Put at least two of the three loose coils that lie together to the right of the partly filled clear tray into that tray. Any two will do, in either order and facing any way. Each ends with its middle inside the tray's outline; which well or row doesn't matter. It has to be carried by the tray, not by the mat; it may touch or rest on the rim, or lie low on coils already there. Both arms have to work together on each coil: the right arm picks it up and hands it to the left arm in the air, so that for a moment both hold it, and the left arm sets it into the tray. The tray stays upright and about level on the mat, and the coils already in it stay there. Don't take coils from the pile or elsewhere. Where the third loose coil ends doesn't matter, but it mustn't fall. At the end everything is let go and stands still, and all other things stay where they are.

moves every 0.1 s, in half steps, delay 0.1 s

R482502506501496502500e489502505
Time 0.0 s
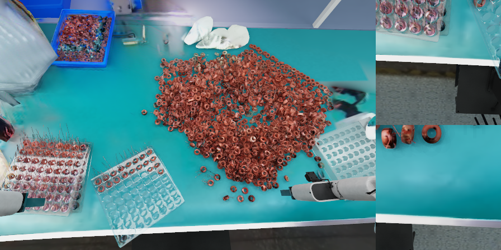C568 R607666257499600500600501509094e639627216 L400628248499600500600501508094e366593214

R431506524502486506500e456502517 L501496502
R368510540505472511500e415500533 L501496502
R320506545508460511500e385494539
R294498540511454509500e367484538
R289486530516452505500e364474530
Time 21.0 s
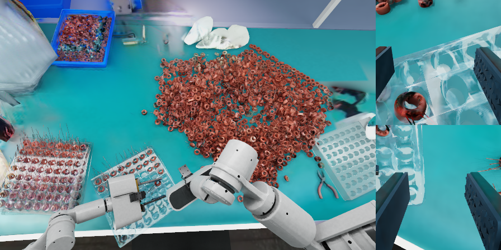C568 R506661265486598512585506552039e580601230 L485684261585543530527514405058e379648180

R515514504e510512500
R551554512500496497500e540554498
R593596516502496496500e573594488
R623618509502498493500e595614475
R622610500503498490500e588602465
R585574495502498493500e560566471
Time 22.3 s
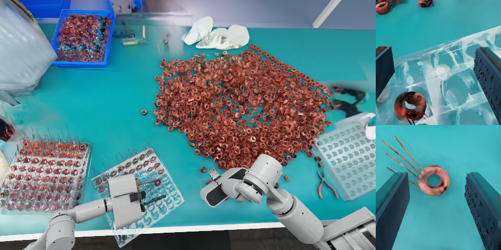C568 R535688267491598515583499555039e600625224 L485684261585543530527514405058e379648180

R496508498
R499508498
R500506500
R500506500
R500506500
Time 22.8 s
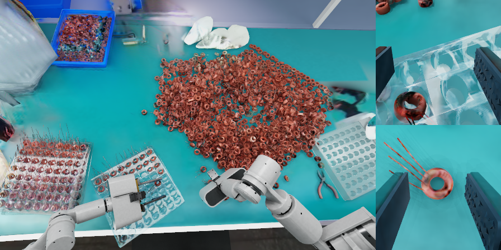C568 R534689267491598515583500555039e599625223 L485684261585543530527514405058e379648180

R500506500
R500504500
R500504500
R499506498
R499506498
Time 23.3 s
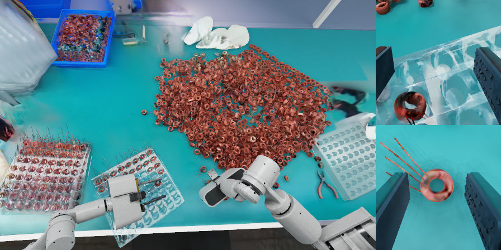C568 R534691267491598515583500555039e599626223 L485684261585543530527514405058e379648180

R502504499
R500504500
R500506500
R500504500
R500504500
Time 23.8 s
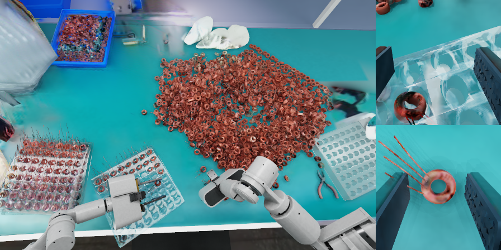C568 R534692267490598515583500555039e599626223 L485684261585543530527514405058e379648180

hold
hold
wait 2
R502504499
R504510499
R503512500
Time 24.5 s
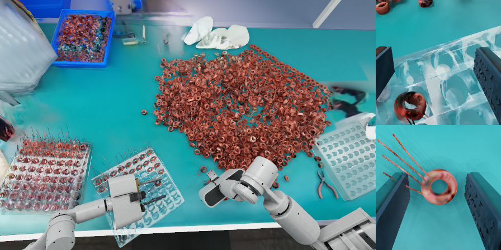C568 R534693267490598515583500555039e599627222 L485684261585543530527514405058e379648180

R500512500
R499508498500500500478
R502502499500500500478
R500500500500500500488
R500500500500500500494
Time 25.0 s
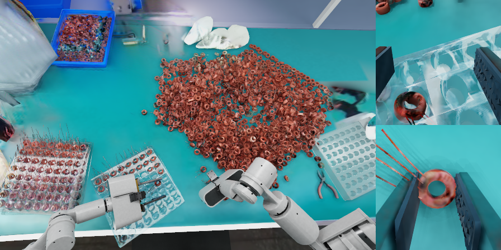C568 R535695267491598515583500555023e600628222 L485684261585543530527514405058e379648180

R500500500500500500494
R500500500500500500494
R500492500500500500504
R500482500
R500478500
R500476500
R500474500
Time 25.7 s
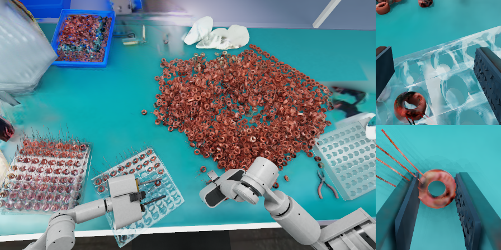C568 R535692266491599515583499556023e600627223 L485684261585543530527514405058e379648180

R497474500
R493476500
R490476500
R494486499
hold
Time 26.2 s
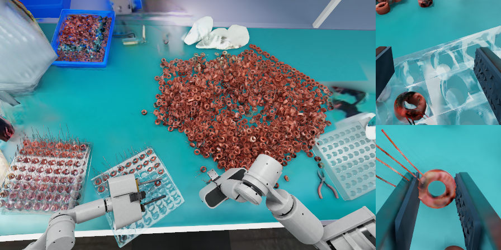C568 R534686266491599515583499556023e598624224 L485684261585543530527514405058e379648180

hold
hold
R486500501498504504500e492500499
R446500505497508512500e470498497
R399500504493514520500e442494493
R367498498487518527500e422488488
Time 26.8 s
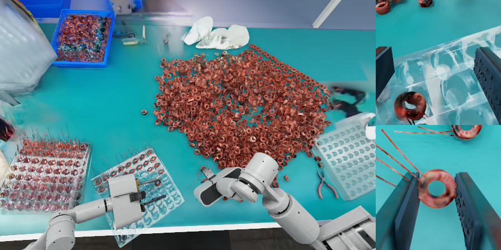C568 R525685267485598513586506551023e594623224 L485684261585543530527514405058e379648180

R352496487485518531500e415486483
R353494479484520529500e416482480
R366496469483518525500e422480478
R394496466486512518500e437482479
R436496477493506510500e463488487
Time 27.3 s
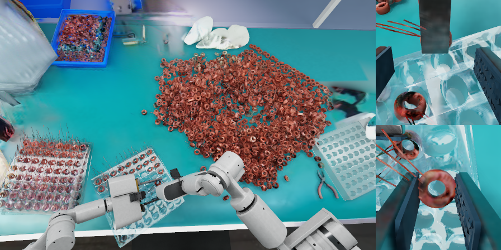C568 R489685262463593504588534533023e574619219 L485684261585543530527514405058e379648180

R477498492e486496495
hold
hold
hold
hold
L500502497500500500480
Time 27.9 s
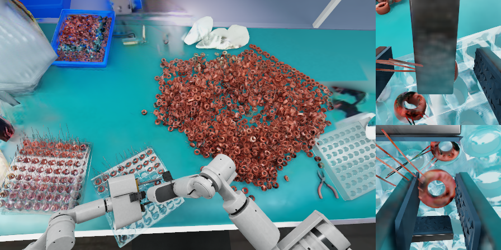C568 R483684260460592503588537531023e569618218 L485684261585543530527514405058e379648180

L502502496500500500480
L500500497500500500490
L500500500500500500476
L500500500500500500477
L500500500500500500487
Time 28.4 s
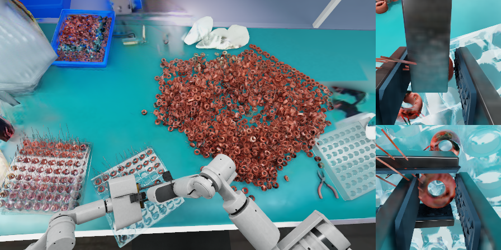C568 R483684260460592503588537531023e569618218 L486684261585544530526514405027e379649180

L500500500500500500492
L500500500500500500492
L500500500500500500492
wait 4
R500500500500500500516
R500500500500500500516
R500500500500500500508
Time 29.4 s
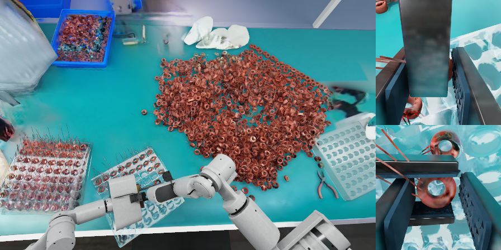C568 R483684260460592503588537530035e569618218 L486684261585544530526514405025e379649180

hold
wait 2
R504490499
R509480499
R510478500 L498504501
R510478500 L496508501
